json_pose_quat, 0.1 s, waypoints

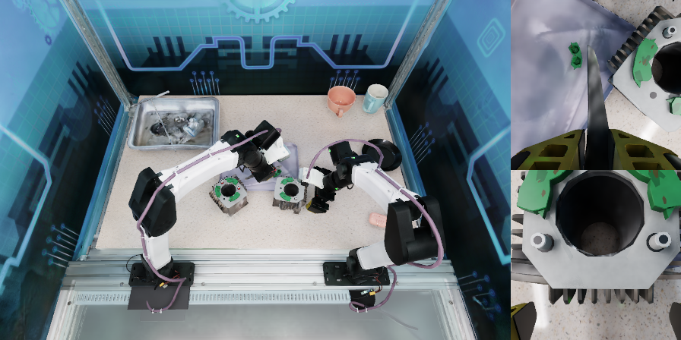R 246 -175 85, 7 50 -86, 99 -16 -2, 92. L 295 -27 155, 23 -31 -92, -86 -51 -4, 17. Camera -169 2 960, 50 1 -86, 0 -100 -1
{"right": {"position": [0.246, -0.175, 0.085], "rotation": [0.176, -0.738, -0.622, -0.193], "gripper": 0.092}, "left": {"position": [0.295, -0.027, 0.155], "rotation": [0.080, 0.849, -0.489, 0.181], "gripper": 0.017}}

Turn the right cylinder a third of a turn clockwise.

{"right": {"position": [0.248, -0.172, 0.075], "rotation": [0.169, -0.737, -0.625, -0.192], "gripper": 0.093}, "left": {"position": [0.294, -0.027, 0.155], "rotation": [0.080, 0.850, -0.487, 0.181], "gripper": 0.000}}
